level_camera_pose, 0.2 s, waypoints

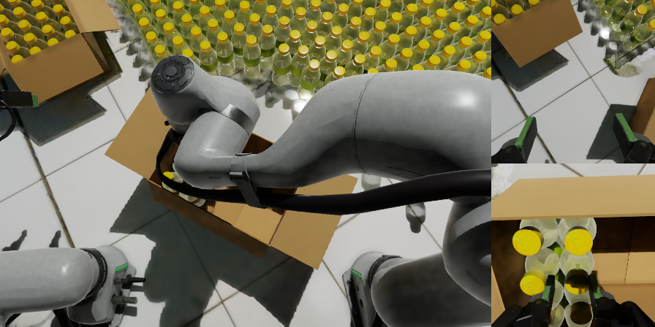R -127 744 263, -2 100 1, 88 2 -48, 45. L -486 555 297, 3 90 44, 100 -4 1, 90. Camera 925, -3 96 28, 100 3 0
R468686316498600501588502452045 L378639324503590544600496501090

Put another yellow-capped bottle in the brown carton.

R475672320500600500588500453045
